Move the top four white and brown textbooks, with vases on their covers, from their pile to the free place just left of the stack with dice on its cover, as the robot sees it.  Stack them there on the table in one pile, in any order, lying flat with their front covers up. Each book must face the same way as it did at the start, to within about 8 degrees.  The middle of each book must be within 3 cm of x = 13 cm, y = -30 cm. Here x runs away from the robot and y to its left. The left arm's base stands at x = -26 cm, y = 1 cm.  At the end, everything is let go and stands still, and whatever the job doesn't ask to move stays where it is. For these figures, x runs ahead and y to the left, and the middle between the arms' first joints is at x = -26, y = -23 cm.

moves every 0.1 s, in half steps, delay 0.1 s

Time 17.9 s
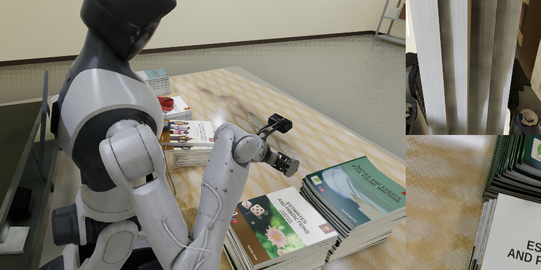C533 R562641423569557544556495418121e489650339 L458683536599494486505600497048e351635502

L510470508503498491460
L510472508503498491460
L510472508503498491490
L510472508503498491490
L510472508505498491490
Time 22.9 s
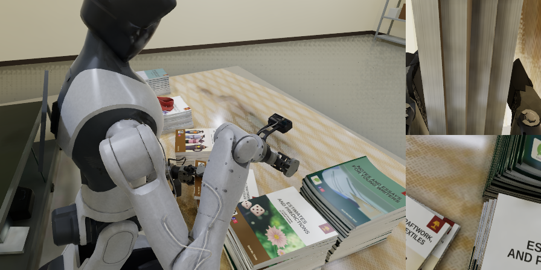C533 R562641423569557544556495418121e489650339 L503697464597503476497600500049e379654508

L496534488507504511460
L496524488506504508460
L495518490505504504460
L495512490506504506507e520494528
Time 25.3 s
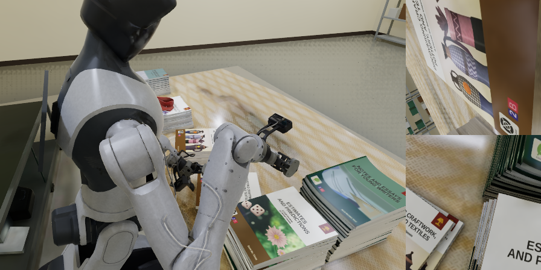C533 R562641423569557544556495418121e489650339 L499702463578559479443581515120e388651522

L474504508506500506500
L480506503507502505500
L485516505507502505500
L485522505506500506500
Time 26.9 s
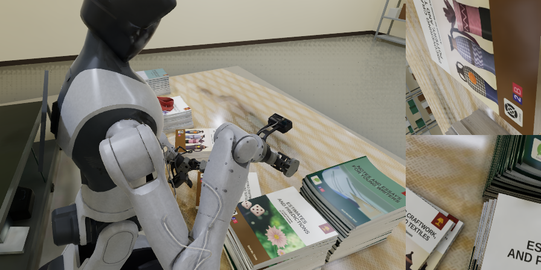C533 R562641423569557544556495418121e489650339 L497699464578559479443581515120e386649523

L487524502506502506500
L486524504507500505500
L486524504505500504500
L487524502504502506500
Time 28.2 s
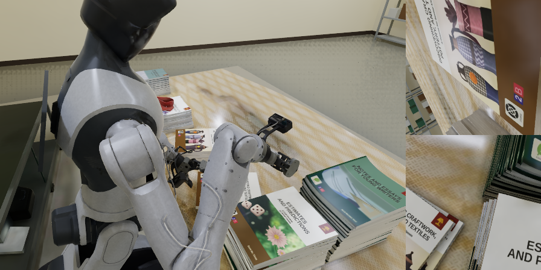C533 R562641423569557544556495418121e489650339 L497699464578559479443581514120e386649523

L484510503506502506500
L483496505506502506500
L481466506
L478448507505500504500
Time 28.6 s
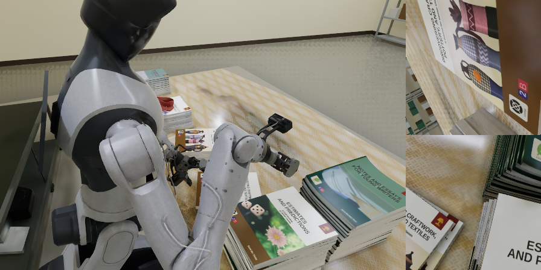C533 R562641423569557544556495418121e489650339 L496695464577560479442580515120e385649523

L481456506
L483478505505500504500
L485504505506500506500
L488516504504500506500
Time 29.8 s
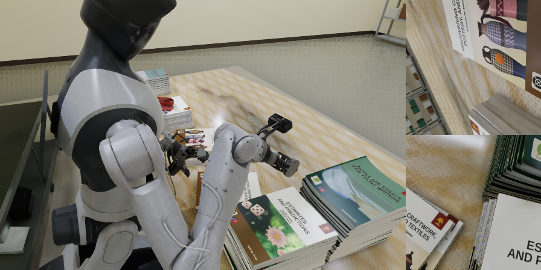C533 R562641423569557544556495418121e489650339 L495683464578559479443581515120e384647525

L488524504507500505500
L489526502504502506500
L489526502504502506500
L488524504506500506500
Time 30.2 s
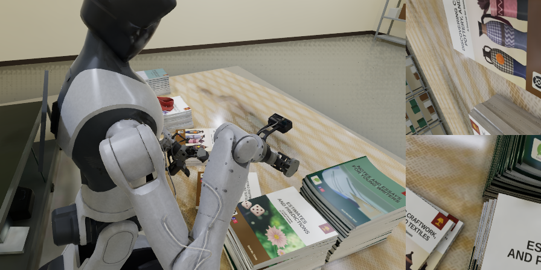C533 R562641423569557544556495418121e489650339 L495683464578559479443581515120e384647525

L490524505507500505500
L490524503505500504500
L490524503504500506500
L489526502506502506500
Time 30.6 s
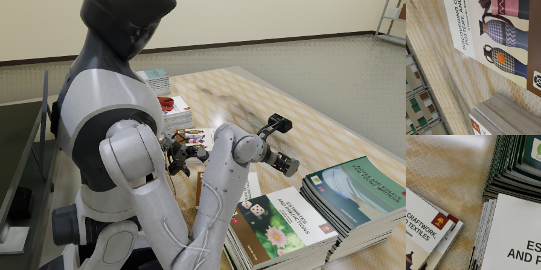C533 R562641423569557544556495418121e489650339 L495683464578559479443581515120e384647525

L489524502506502506500
L490524505504500506500
L490524505504500506500
L490524505505500504500
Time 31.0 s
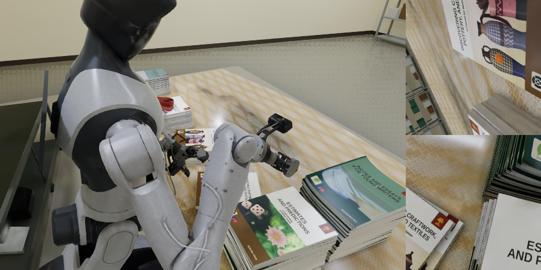C533 R562641423569557544556495418121e489650339 L495683464578559479443581515120e384647525

L489524502505502504500
L489526502506502506500
L488526504506500506500
L490524503504500506500
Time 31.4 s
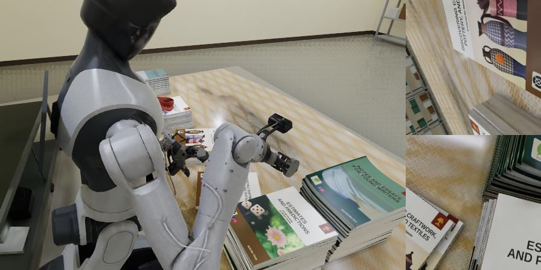C533 R562641423569557544556495418121e489650339 L495683464578559479443581515120e384647525

L490524503504500506500
L489524502504500506500
L490524505507502505500
L490524505507502505500
L490524505507500505500
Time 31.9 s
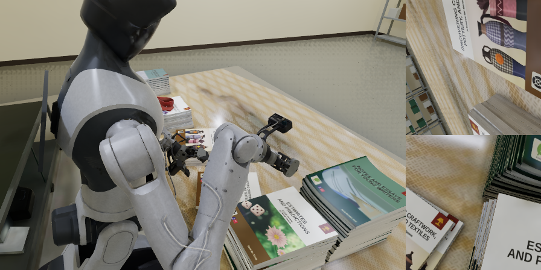C533 R562641423569557544556495418121e489650339 L495683464578559479443581515120e384647525

L489524502504500506500
L489524502504500506500
L500526513504500506500
L512526521504502506500
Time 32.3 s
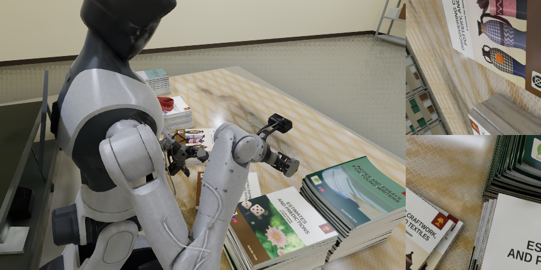C533 R562641423569557544556495418121e489650339 L495683465578559479443581515120e384647525

L530526540507500505500
L543526553507500505500
L536528549507500505500
L537526551507500505500
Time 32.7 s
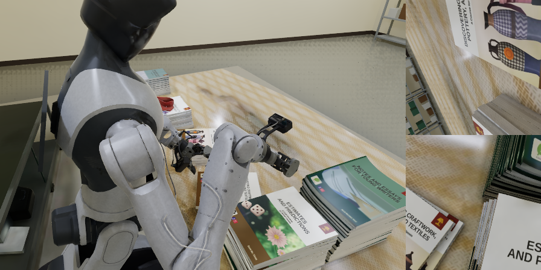C533 R562641423569557544556495418121e489650339 L502684471578559478443581515120e388647527

L540530554506500506500
L543528558507498505500
L542530555507498505500
L544530556505498504500
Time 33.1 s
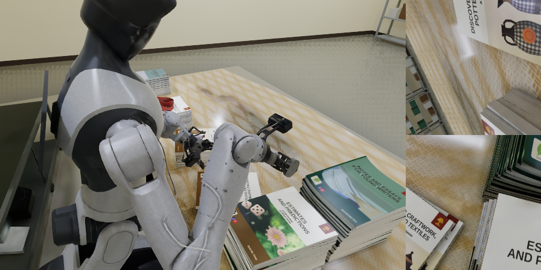C533 R562641423569557544556495418121e489650339 L512685479578559478443581515120e394646529

L542528555505498504500
L542532555506500506500
L543536553506500506500
L531534545506498506500
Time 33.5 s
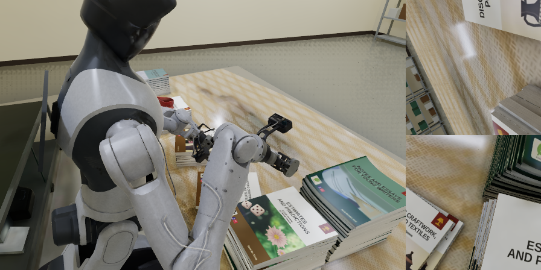C533 R562641423569557544556495418121e489650339 L522686488578559478443581516120e400646531

L517548529504498506500
L509560518504498506500
L499562515506498508500
L495554507504500508500
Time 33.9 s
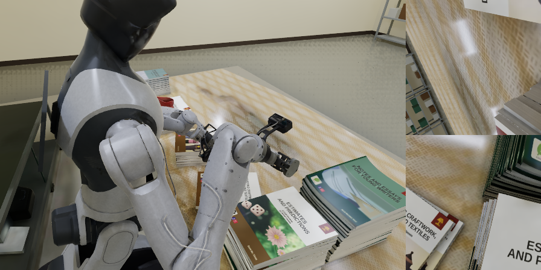C533 R562641423569557544556495418121e489650339 L527690493578559479443581515120e404646531

L494552506504500506500
L492552506506500506500
L490548505506500508500
L490544505504500508500
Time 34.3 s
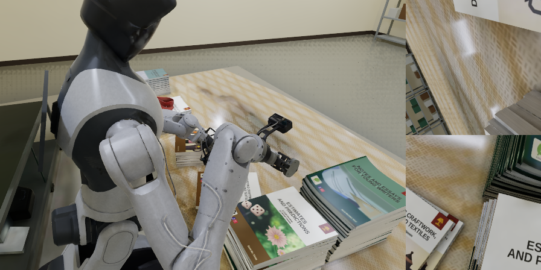C533 R562641423569557544556495418121e489650339 L528695493578559479443581515120e405647531

L490540505504500506500
L488542504506500506500
L488544504506500508500
L488544504504500508500
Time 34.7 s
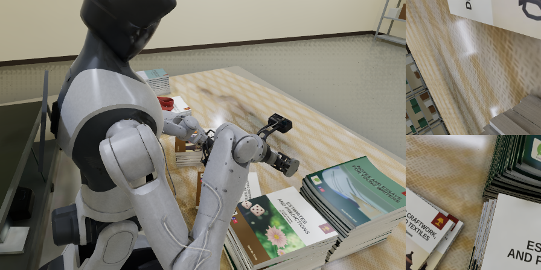C533 R562641423569557544556495418121e489650339 L529697493578559479443581515120e406648530

L488536504504500506500
L485532505506500508500
L485530505506500508500
L487528506504500506500
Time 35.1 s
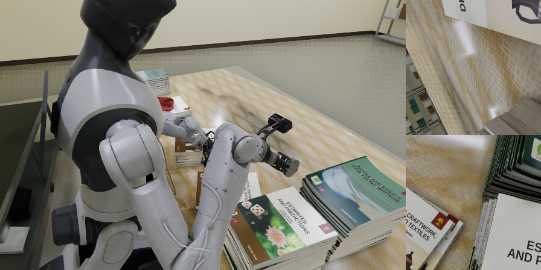C533 R562641423569557544556495418121e489650339 L529699493578559479443581515120e406648530

L488528504504500506500
L487530506504500508500
L485530505504500508500
L485530505506500508500
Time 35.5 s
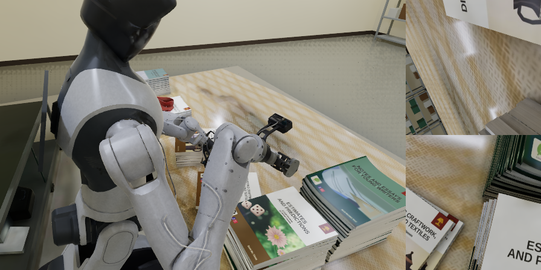C533 R562641423569557544556495418121e489650339 L529698492578558479444581515120e406648530

L485530505506500506500
L487528506504500506500
L487528506504500506500
L485530505506500508500
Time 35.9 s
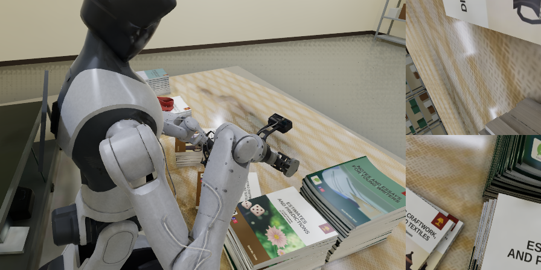C533 R562641423569557544556495418121e489650339 L529698493578558479444581515120e406648530

L485530505506500508500
L487528506504500506500
L488528504504500506500
L485530505504500508500
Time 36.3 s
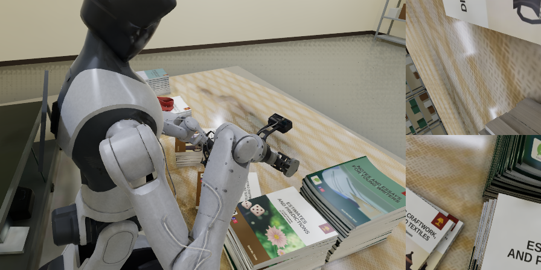C533 R562641423569557544556495418121e489650339 L529698493578558479444581515120e406648530

L485530505506500508500
L485530505506500508500
L487528506504500506500
L487528506504500506500
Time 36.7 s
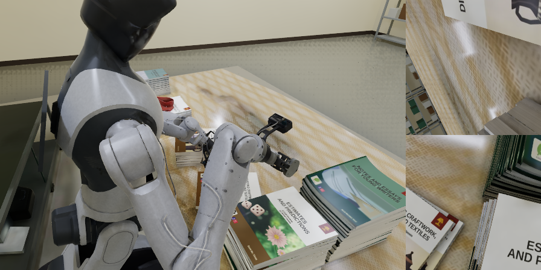C533 R562641423569557544556495418121e489650339 L529699492578559479443581515120e406648530

L487530506504500506500
L485530505506500508500
L485532505506500508500
L485530505504500506500
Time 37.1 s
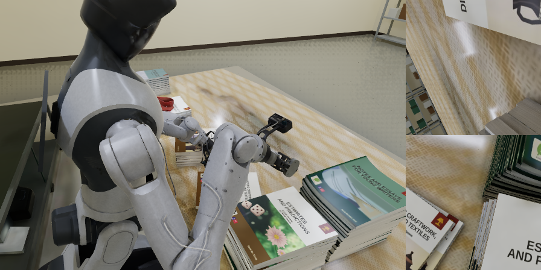C533 R562641423569557544556495418121e489650339 L529699492578559479443581515120e406648530

L487528506504500506500
L485530505506500508500
L485532507506500508500
L485530505506500506500
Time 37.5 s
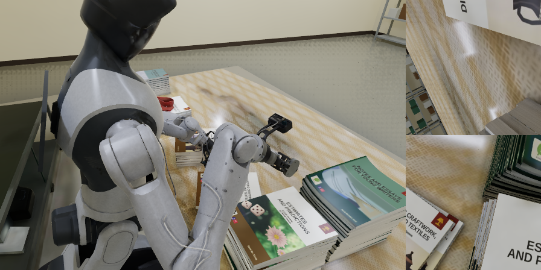C533 R562641423569557544556495418121e489650339 L529699492578559479443581515120e406648530

L487528506504500506500
L485530505504500508500
L485530505506500508500
L485530505506500508500
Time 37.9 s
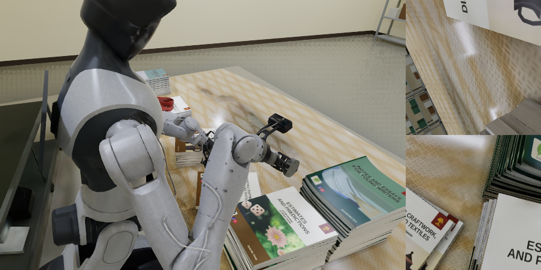C533 R562641423569557544556495418121e489650339 L529699492578559479443581515120e406648530

L487528506504500506500
L487528506504500506500
L487530508504500506500
L485530507506500508500
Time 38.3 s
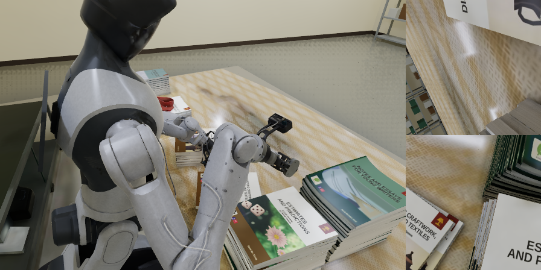C533 R562641423569557544556495418121e489650339 L529698492578558479444581515120e406648530

L485530507506500508500
L487530508506500506500
L487528508504500506500
L487530506504500506500
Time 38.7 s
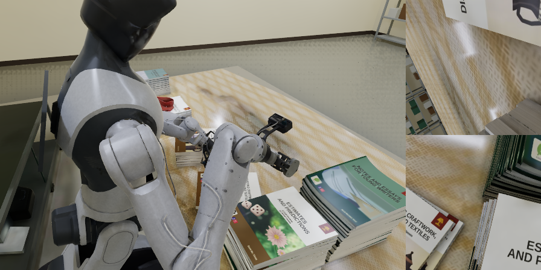C533 R562641423569557544556495418121e489650339 L529698492578558479444581515120e406648530

L485530505506500508500
L485530507506500508500
L487528506504500506500
L487528506504500506500
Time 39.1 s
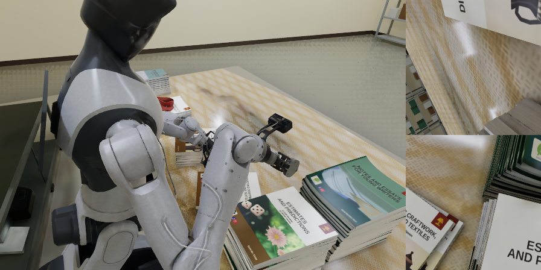C533 R562641423569557544556495418121e489650339 L529699492578559479443581515120e406648530

L485530505506500508500
L485530505506500508500
L487530506504500506500
L487528506504500506500
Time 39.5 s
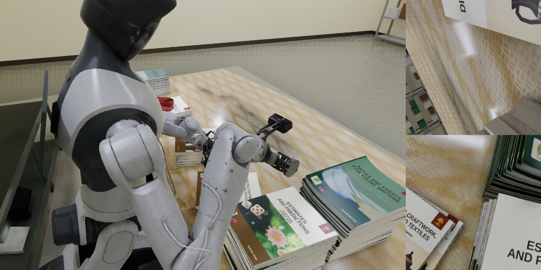C533 R562641423569557544556495418121e489650339 L529698492578559479444581515120e406648530

L485530505506500508500
L485532505506500508500
L485530505504500506500
L485528505504500506500
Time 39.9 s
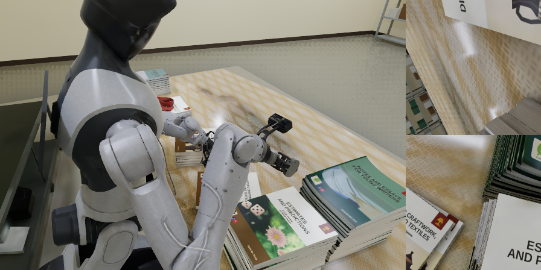C533 R562641423569557544556495418121e489650339 L529698492578558479444581515120e406648530

L485530505506500508500
L485532505506500508500
L486536504504500508500
L487542502504500506500
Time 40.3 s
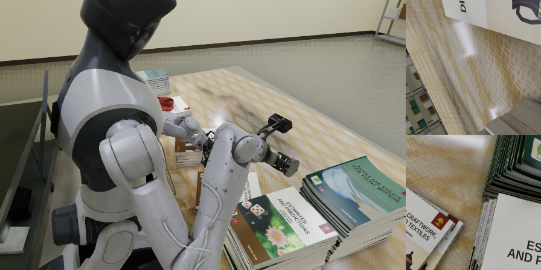C533 R562641423569557544556495418121e489650339 L529699492578559479443581515120e406648530

L489546496506500506500
L487548489506500508500
L490540481504500508500
L492534480504500508500
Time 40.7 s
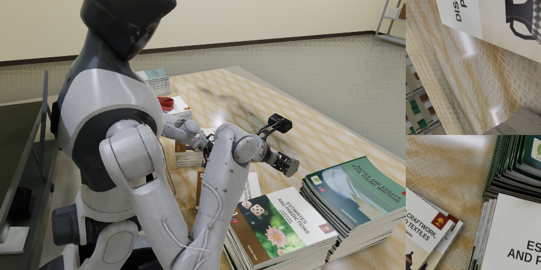C533 R562641423569557544556495418121e489650339 L530701490578558479444581515120e407649528

L491532478506500508500
L492532474506500508500
L488530473502502507500
L487530476502504507500
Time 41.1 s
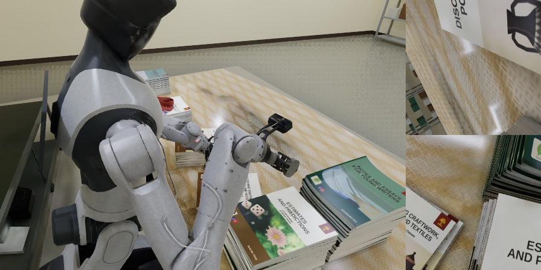C533 R562641423569557544556495418121e489650339 L531702487578559481443581515120e409651526

L485530488504502508500
L484530490504502508500
L481528500504502506500
L480528508502502505500
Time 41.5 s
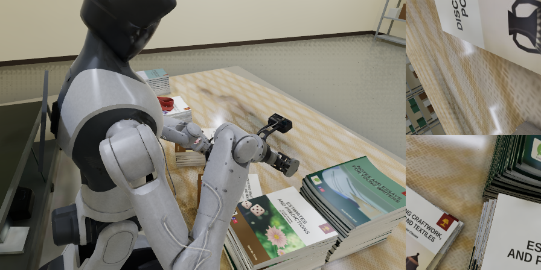C533 R562641423569557544556495418121e489650339 L532702486578559480443581515120e410651525

L480510514504502508500
L480492521504500508500
L487462519504500506500
L488450515506500506500
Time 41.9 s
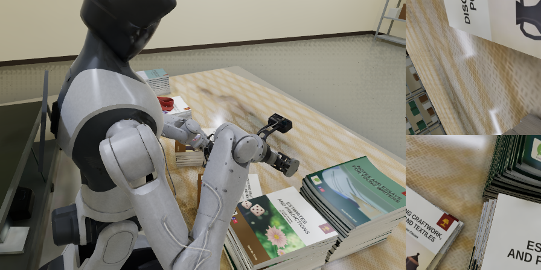C533 R562641423569557544556495418121e489650339 L530697487578559479443581515120e408650527

L492458510505500504500e495498502
L494476511e497500501
L490506509504498506500
L491520507504500506500
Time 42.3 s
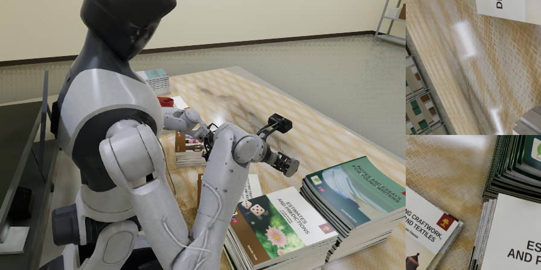C533 R562641423569557544556495418121e489650339 L530685487578559478443581515120e408649528

L490528509506500506500
L490528511506498506500
L490528509506498506500
L489528507504500508500
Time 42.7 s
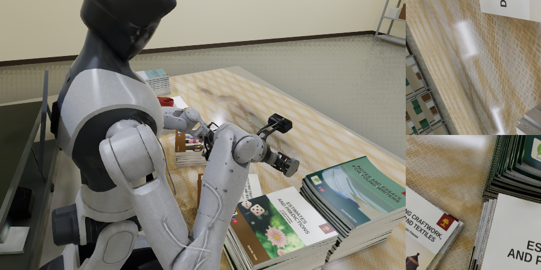C533 R562641423569557544556495418121e489650339 L530685488578558479444581516120e408649529

L489530507504500508500
L488530509504500508500
L490528509506498506500
L490528509506498506500
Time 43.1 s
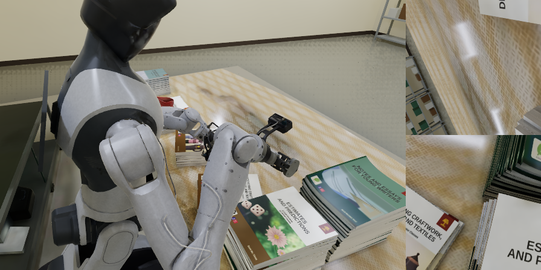C533 R562641423569557544556495418121e489650339 L530685487578559478443581515120e408649529

L488528509504498506500
L489528507504500506500
L489530507504500508500
L490530509506500508500
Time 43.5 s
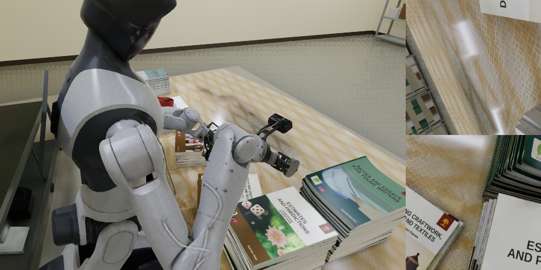C533 R562641423569557544556495418121e489650339 L530685487578558478444581515120e408649529

L490528509506498506500
L491528507504498506500
L489528507504500506500
L489530507504500508500
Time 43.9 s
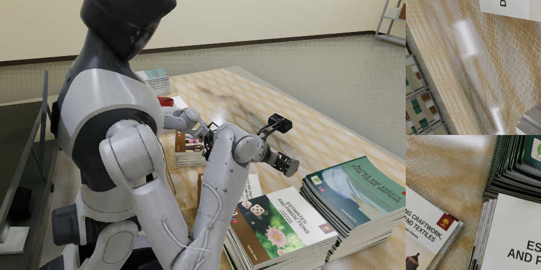C533 R562641423569557544556495418121e489650339 L530685487578558479444581515120e408649529

L488530509506500508500
L488530509506498506500
L491528507504498506500
L489528507504500506500
